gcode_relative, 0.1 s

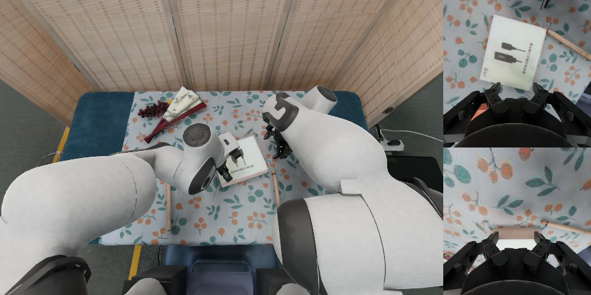R 559 -194 75, -12 31 -94, -94 -34 0, 83. L 457 4 104, 7 -17 -98, -84 -55 4, 78. Camera 207 -11 879, 40 2 -92, 3 -100 -1

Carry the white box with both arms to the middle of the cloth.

T1 G91 G1 X0.2 Y-0.5 Z0.5 A0.0 B0.0 C0.0 S83.5
T2 G91 G1 X7.2 Y19.6 Z-2.9 A-0.6 B-1.7 C-5.9 S84.5
